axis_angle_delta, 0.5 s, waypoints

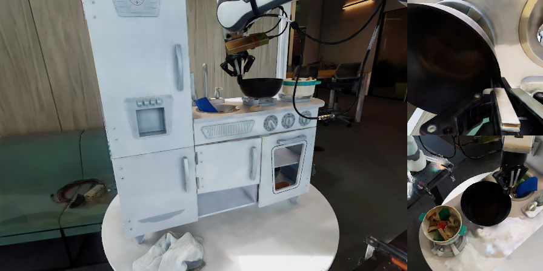R 714 2 95, 23 -31 -92, 33 92 -23, 6. Camera -15 543 176, 84 -43 -32, -47 -88 -4

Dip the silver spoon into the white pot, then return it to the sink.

position: -0.7 0.9 2.1; rotation: 0.69 0.00 0.73 1.3; gripper: 3.0
